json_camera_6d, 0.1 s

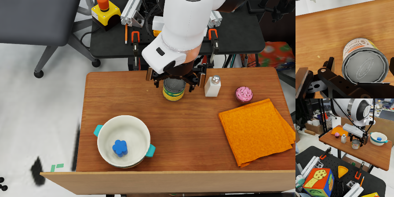R 76 -33 704, 2 46 89, 99 13 -9, 89. Camera 645, -2 -46 -89
{"arm": {"position": [0.076, -0.033, 0.704], "rotation": [0.160, -0.878, 0.451, 0.987, 0.134, -0.088], "gripper": 0.089}}

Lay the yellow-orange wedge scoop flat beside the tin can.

{"arm": {"position": [0.075, -0.062, 0.676], "rotation": [0.160, -0.879, 0.449, 0.987, 0.135, -0.088], "gripper": 0.089}}
